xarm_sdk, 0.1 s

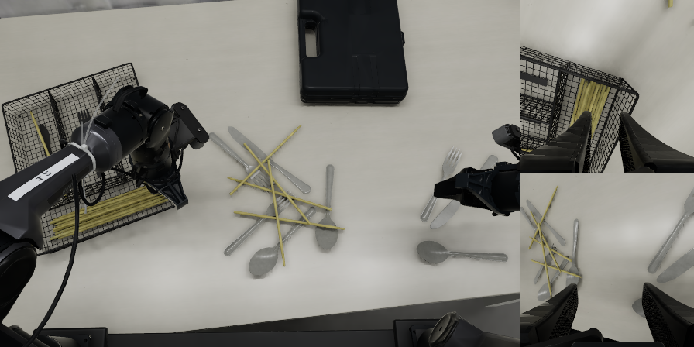R 234 -331 145, 24 49 -84, -5 -85 -52, 59. L 283 152 102, -1 9 -100, -82 -57 -4, 25. Camera -2 0 849, 37 -3 -93, -3 -100 2
right.set_servo_cartesian([234.3, -331.3, 145.0, -148.2, -10.6, -9.8])
right.set_gripper_position(504)
left.set_servo_cartesian([283.5, 152.4, 102.0, -177.6, 4.5, -54.7])
left.set_gripper_position(213)

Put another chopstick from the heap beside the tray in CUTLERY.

right.set_servo_cartesian([234.6, -331.2, 145.1, -148.1, -10.6, -9.8])
right.set_gripper_position(507)
left.set_servo_cartesian([278.4, 109.4, 110.2, -178.0, 2.0, -41.7])
left.set_gripper_position(219)
